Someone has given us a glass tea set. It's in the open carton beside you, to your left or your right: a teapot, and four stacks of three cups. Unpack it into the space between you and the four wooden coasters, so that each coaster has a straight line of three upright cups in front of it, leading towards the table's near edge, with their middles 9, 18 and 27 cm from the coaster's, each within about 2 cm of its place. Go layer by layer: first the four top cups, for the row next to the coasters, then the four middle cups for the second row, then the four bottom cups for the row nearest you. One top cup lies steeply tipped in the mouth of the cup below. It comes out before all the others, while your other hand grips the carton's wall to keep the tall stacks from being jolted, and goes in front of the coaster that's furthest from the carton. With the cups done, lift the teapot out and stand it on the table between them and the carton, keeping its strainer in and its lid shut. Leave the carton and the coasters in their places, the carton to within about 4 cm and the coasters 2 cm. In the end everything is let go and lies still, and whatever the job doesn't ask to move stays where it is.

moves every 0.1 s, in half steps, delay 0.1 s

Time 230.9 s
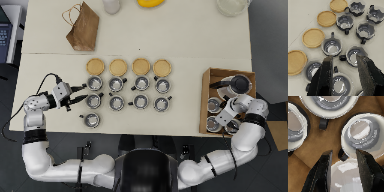C580 R584705271501600497426503567025e573644237 L442673285573557538546501411026e420642223

R504500503
R503518501504502498500
R500536500
R502546499
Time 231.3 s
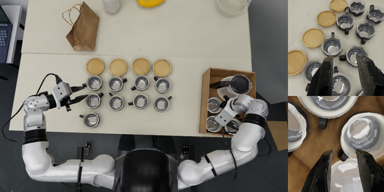C580 R584706271501600498426503567025e573645237 L442673285573557538546501411026e420642223

R503542501
R502534504
R504528503
R504520503
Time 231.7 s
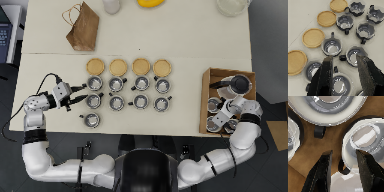C580 R584713270501600498426503567025e573647237 L442673285573557538546501411026e420642223

R505512502
R505506502502502499494
R504502500502502499494
R504502498499502498488
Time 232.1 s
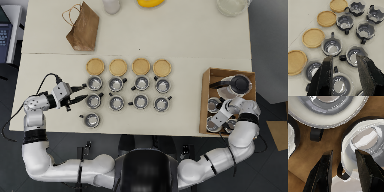C580 R584715271501600499426502567022e572648238 L442673285573557538546501411026e420642223

R504502498499502498488
R504502500499502498490
R503502501500500500493
R503502501500500500495
